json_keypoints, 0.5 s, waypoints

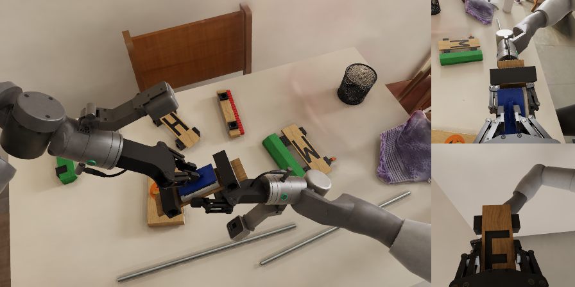R 362 -26 259, 16 92 37, -97 7 25, 46. L 382 -28 292, -22 -76 -61, -97 7 25, 14. Camera 121 20 811, 50 -18 -85, -33 -94 0
{"right": {"points": [343.2, -135.6, 214.8, 394.3, -27.9, 250.5, 330.6, -23.3, 266.8]}, "left": {"points": [408.1, 63.0, 365.6, 365.7, -27.0, 296.3, 398.6, -29.5, 287.8]}}

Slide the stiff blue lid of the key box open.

{"right": {"points": [342.7, -136.1, 214.5, 371.4, -26.7, 255.9, 352.0, -25.4, 260.9]}, "left": {"points": [419.9, 62.0, 360.2, 378.1, -28.1, 290.8, 410.8, -30.5, 282.4]}}
